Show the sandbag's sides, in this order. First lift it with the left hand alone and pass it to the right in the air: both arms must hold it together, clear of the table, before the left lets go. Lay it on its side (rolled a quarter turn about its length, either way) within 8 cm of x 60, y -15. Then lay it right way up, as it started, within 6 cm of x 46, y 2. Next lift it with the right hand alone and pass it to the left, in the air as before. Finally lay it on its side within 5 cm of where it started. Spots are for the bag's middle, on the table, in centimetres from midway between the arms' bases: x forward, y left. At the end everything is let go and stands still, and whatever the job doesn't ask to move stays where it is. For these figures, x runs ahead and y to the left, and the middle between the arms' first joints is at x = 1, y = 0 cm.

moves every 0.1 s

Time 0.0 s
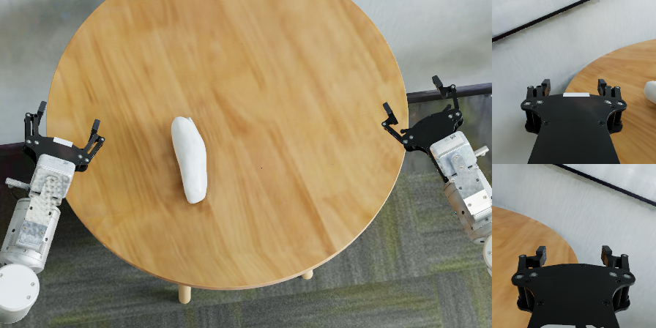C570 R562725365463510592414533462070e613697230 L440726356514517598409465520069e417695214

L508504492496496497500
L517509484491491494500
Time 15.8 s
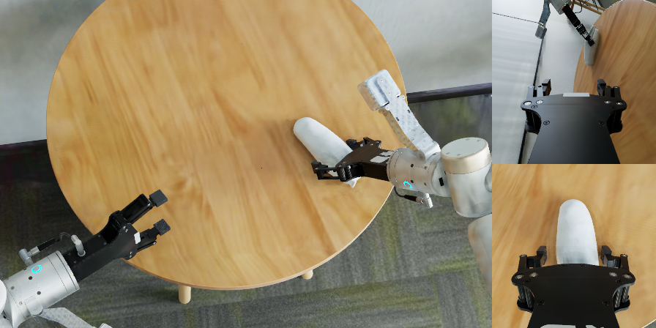C570 R537756352443573538424470442069e592700250 L475728321578519559504403526068e398673220

R506494505489501515500
R507495505489501515500
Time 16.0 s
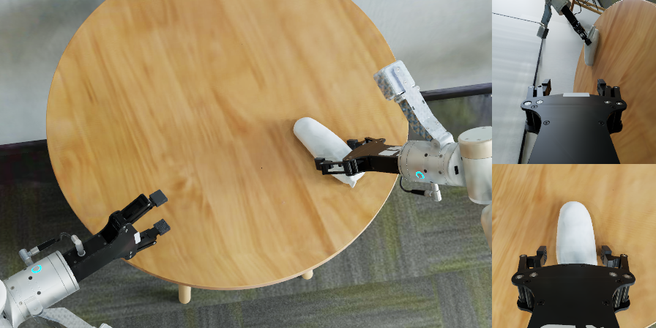C570 R537754353435569532428457446069e593697254 L474728321578519559504403526068e398673220

R506495505488501516500
R505500504493501509489
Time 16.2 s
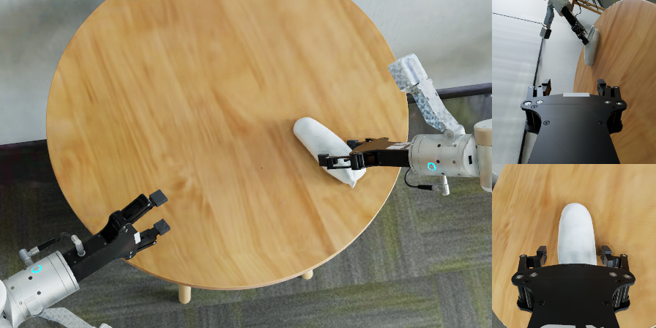C570 R538754353429565527432446450068e593694258 L474728321578519559504403526068e398673220

R501503502498501502489
R497504498500500500481
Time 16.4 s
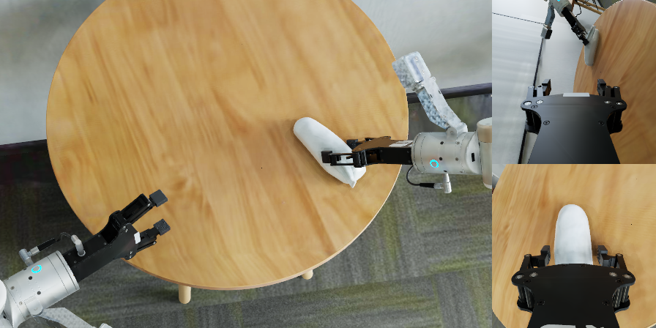C570 R538755354429565527432446451058e592694259 L474728321578519559504403526068e398673220

R497505498500500500487
R498503499500500500467
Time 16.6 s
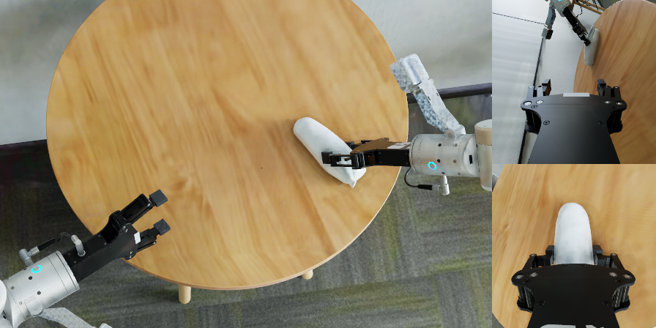C570 R538755353429565527432446450045e592694259 L474728321578519559504403526068e398673220

R498502499500500500473
R499501499500500500481
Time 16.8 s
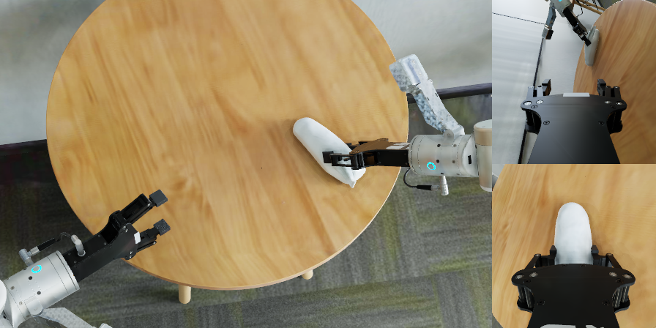C570 R538755353429565527432446450040e592694259 L474728321578519559504403526068e398673220

R500501499500500500483
R500501499500500500483
R500500499500500500483
R497492497505498496490
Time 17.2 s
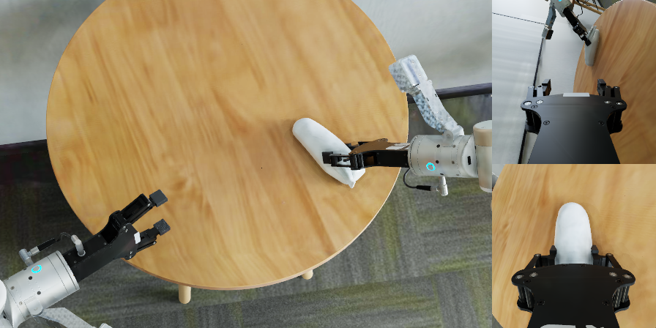C570 R537755353429565527432447449040e592695258 L474728321578519559504403526068e398673220

R495485495511496491490
R490483491514494489490
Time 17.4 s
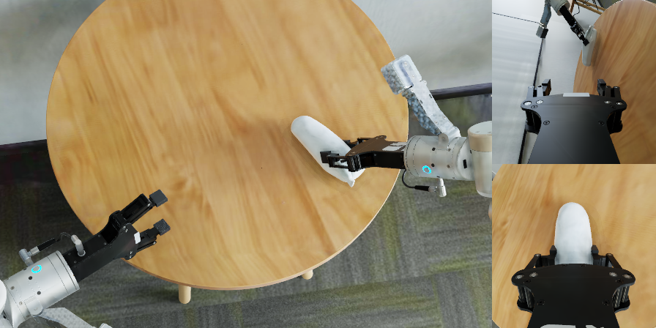C570 R536752352433567532430457443040e594697254 L474728321578519559504403526068e398673220

R487486488514494489490
R484490486515494488490
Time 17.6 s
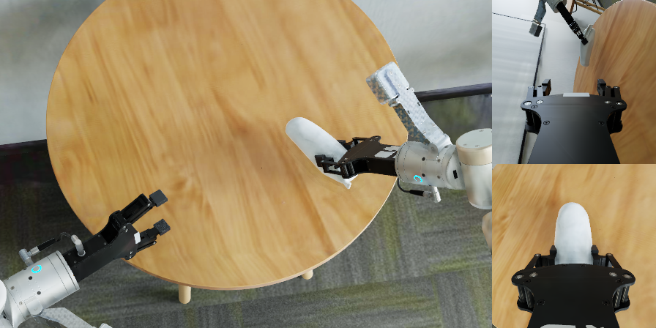C570 R534749350437569536429469436040e595699249 L474728321578519559504403526068e398673220

R483491485515494488490
R482493483514493489490
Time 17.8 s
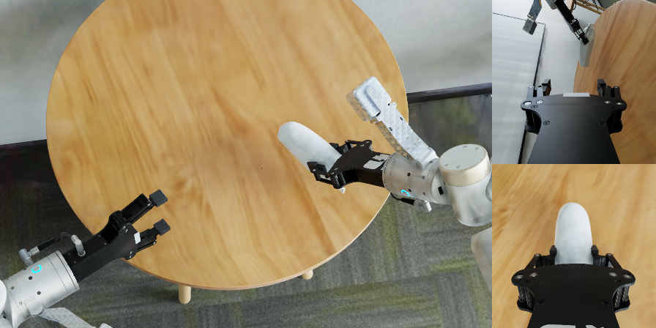C570 R531747348441570542430483430040e596701245 L474728321578519559504403526068e398673220

R482494484514493489490
R482496484515494488490
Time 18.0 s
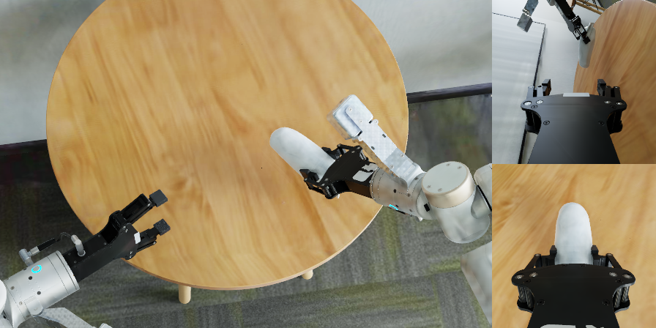C570 R528746345445569547432497427040e597702241 L474728321578519559504403526068e398673220

R481496484515494488490
R481498482514493489490
